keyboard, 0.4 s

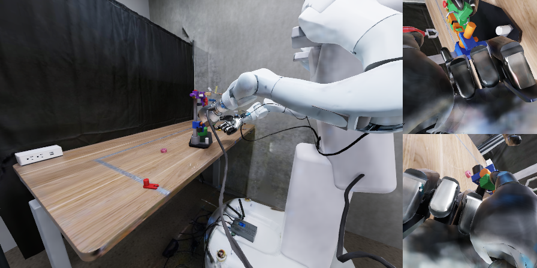R 72 155 826, -82 -24 -52, 35 -93 -13, 14, tips -19 -149 241, -19 -174 242, -5 -143 145, 21 -137 143, 37 -147 131. L 36 80 775, 18 7 98, -62 78 6, 31, tips -44 146 231, -43 187 229, -20 155 132, 0 156 130, 15 166 116. Camera 294, 0 26 97, 100 0 0

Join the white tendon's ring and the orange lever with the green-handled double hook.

R> x14 L> z3
